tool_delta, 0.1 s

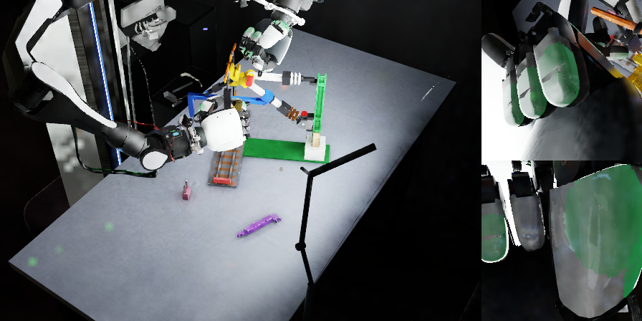R -34 848 1075, 16 -31 94, -99 0 16, 16, tips 34 92 71, 35 51 76, 22 75 8, 38 73 -4, 53 71 -16. L 42 674 1014, 1 -17 -99, -35 92 -17, 28, tips 27 -100 79, 26 -46 81, 19 -74 16, 36 -73 4, 52 -73 -7. Camera 1044, 0 70 71, 100 0 0

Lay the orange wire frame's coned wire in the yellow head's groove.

R501492500500500500484t500500500i500500500 L500500500500500500507t500501500i500499500
